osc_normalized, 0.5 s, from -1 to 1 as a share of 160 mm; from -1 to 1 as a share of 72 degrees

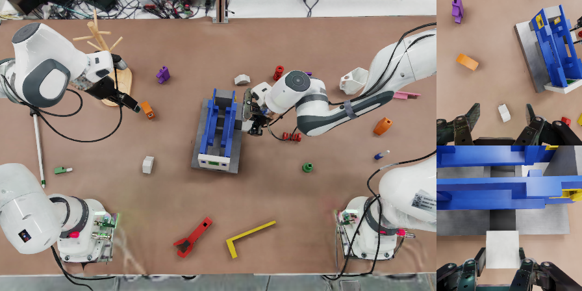R 346 -112 79, 4 27 -96, 99 -14 0, 48. L 333 316 271, 0 -35 -94, -47 -83 31, 70. Camera -86 22 1039, 34 0 -94, -1 -100 0

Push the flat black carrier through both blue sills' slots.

[0.012, 0.073, 0.002, 0.000, 0.000, 0.000, 0.80, 0.000, 0.000, 0.000, 0.000, 0.000, 0.000, -0.64]
